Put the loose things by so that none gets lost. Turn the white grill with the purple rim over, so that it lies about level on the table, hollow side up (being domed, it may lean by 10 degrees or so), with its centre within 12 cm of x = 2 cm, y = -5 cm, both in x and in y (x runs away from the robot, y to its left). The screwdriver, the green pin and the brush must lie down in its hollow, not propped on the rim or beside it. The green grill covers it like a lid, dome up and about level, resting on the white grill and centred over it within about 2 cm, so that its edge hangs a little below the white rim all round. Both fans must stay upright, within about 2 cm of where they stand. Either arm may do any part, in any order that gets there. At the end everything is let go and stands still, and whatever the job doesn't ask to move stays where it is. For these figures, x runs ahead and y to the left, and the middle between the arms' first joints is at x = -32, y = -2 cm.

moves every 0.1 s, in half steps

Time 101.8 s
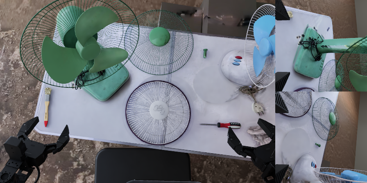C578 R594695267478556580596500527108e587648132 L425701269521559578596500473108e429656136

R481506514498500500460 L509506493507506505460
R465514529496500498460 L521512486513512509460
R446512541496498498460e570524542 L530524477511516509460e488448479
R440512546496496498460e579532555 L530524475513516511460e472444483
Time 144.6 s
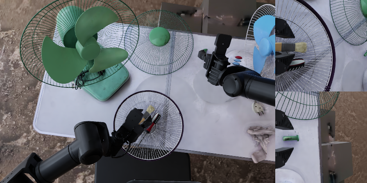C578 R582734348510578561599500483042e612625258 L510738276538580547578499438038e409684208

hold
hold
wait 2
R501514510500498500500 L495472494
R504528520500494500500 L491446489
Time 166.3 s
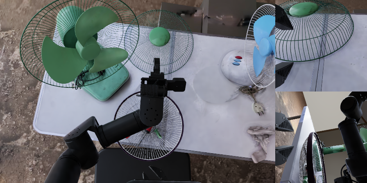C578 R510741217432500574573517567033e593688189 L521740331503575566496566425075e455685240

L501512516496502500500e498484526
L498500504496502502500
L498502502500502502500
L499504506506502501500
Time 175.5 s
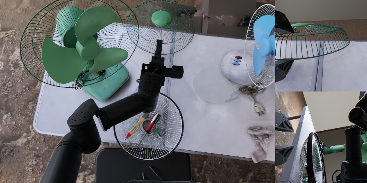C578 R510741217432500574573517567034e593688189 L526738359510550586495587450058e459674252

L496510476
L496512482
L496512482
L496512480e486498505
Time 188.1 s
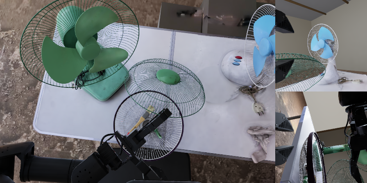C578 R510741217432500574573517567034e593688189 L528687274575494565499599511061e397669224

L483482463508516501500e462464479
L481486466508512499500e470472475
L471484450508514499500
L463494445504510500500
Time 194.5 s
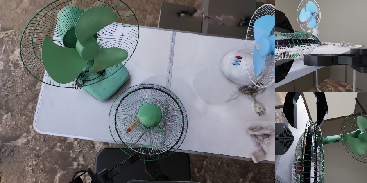C578 R509737229442500581580517558000e597686189 L501727233582515555488599491061e384657205

R497542472500494500500 L495536492
R495532464500488500500 L495528488
R498520474500492498500 L495518490
R500508478500492500500 L493510485
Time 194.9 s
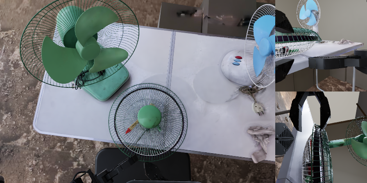C578 R509743224437500578577517562000e591688187 L500732232582515555488599492061e385659205

R504502476500492500500 L490506479
R506502475500492500500 L492506475
R506502479500492500500 L492506479
R504502484 L492504483
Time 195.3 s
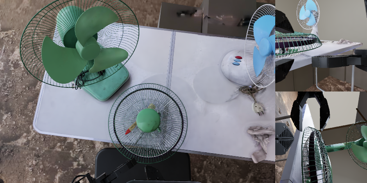C578 R509743220433500574573517566000e591688187 L498732228582515555488599491061e385659203

R505502486500496500500 L493504485
R505502486500496500500 L493504487
R505502487500496500500 L493504487
R503500488498496500500 L495504486
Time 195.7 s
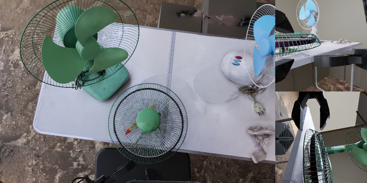C578 R510743218431500573571517568000e592688187 L497732226582515555488599491061e385659203

R503500490 L495504488
R501500494 L497504492
L497504494
L498502496
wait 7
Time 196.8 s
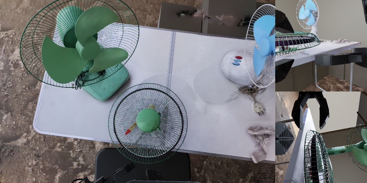C578 R511743217431501572571517568000e593688187 L497733225582515555487599491061e385659202

hold
R507500491500498500540 L491498491500500500529
R515500485500498500540 L482498482500500500529
R536498477500500500540 L465492471500500500522
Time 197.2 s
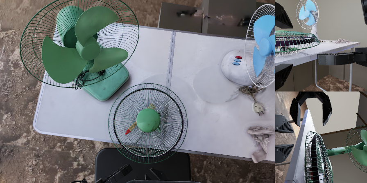C578 R513743214430500571570518569032e593687186 L494732222582515555488599491084e384657201

R548496475500502500524 L455486468500500500509
R539500484500500498512 L464490475
R531498491500500498505 L472488485
R531496493 L475486488
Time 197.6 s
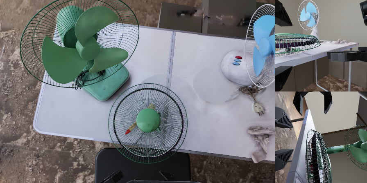C578 R520742210430500571570517569050e596686184 L487729218582515555487599491089e381651200

R529496493 L475490486
R524496496 L481490488
R520498496 L485492491
R516496499 L487494493
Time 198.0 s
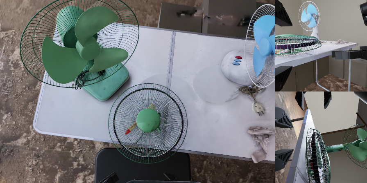C578 R524741209430501571570517569050e598685184 L482728216582516555487599491089e379648199

R514498499 L489494495
R514498499 L491496495
R512498499 L491496495
R514498499 L491496495
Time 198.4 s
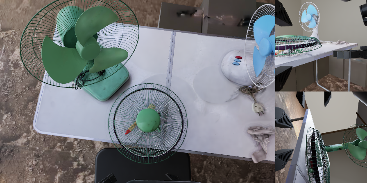C578 R526741208430501571570517569050e600684184 L481727215582515555487599491089e379646199

R512498499 L492496497
R506500501 L496496498
R502500504
hold
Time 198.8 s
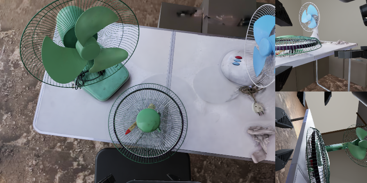C578 R527741208430501571570517569050e600684183 L480726214582516555487599491089e378645199

hold
hold
hold
hold
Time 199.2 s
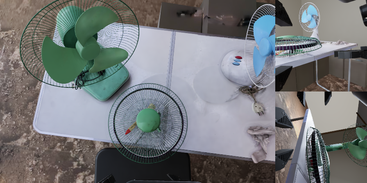C578 R527741208430501571570517569050e600684183 L480726214582515555487599491089e378645199

hold
hold
hold
hold
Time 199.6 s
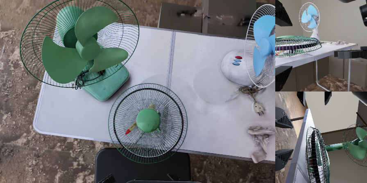C578 R527741208430501572571517569050e600684183 L480726214582515555487599491089e378645199

hold
hold
hold
hold
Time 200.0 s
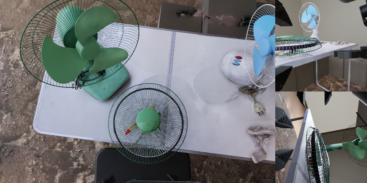C578 R527741208430501572571517569050e600684183 L480726214582515555487599491089e378645199

done
